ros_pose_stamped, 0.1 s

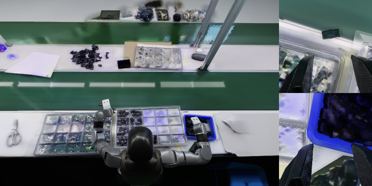R 195 -360 77, 17 7 -98, 15 -99 -4, 41. L 369 230 71, 49 13 -86, 27 -96 1, 41. Camera -132 20 1086, 54 -2 -84, -1 -100 1
right_pose: {position: {x: 0.1954, y: -0.3599, z: 0.0767}, orientation: {x: -0.993, y: -0.073, z: -0.089, w: 0.028}}
right_gripper: {position: 0.0415}
left_pose: {position: {x: 0.3686, y: 0.2299, z: 0.0712}, orientation: {x: -0.955, y: -0.135, z: -0.261, w: 0.029}}
left_gripper: {position: 0.0414}

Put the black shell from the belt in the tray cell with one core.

right_pose: {position: {x: 0.1949, y: -0.3683, z: 0.0710}, orientation: {x: -0.997, y: -0.060, z: -0.046, w: 0.018}}
right_gripper: {position: 0.0405}
left_pose: {position: {x: 0.3847, y: 0.2338, z: 0.0623}, orientation: {x: -0.957, y: -0.159, z: -0.240, w: 0.040}}
left_gripper: {position: 0.0407}
